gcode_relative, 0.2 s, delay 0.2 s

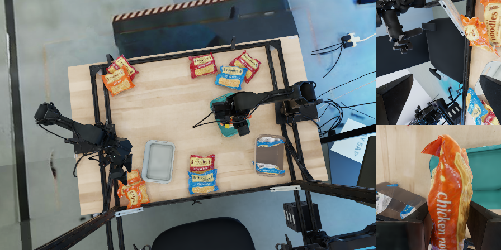R -36 -168 196, -17 -5 -98, 97 14 -17, 31. L -205 324 232, -81 -15 -57, 59 -10 -80, 79. Camera -209 74 1448, 15 -2 -99, -15 -99 0

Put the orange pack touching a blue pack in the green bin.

T1 G91 G1 X0.0 Y0.0 Z0.0 A0.0 B-0.1 C0.2 S0.0
T2 G91 G1 X0.0 Y0.0 Z0.0 A0.0 B0.0 C0.0 S79.8
